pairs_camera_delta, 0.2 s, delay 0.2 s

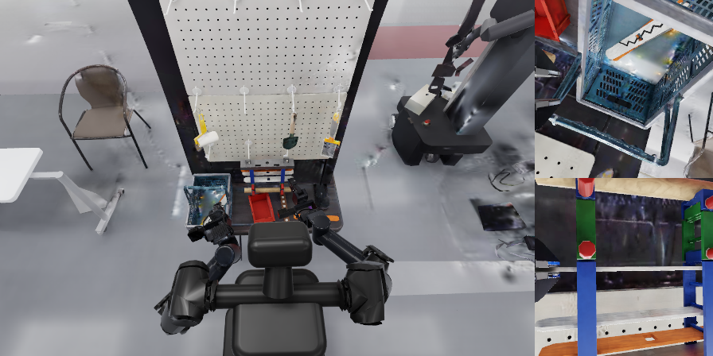R 116 17 1341, -37 -76 54, 0 -58 -82, 5. L -209 129 1223, -14 -34 93, -40 -84 -37, 21. Camera 1342, -1 -57 -82

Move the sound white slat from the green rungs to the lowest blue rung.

R: position x=-5 y=-1 z=+1 rotation rx=+0.0 ry=+0.2 rz=-0.1 grip=-5 | L: position x=+0 y=+0 z=+0 grip=+1
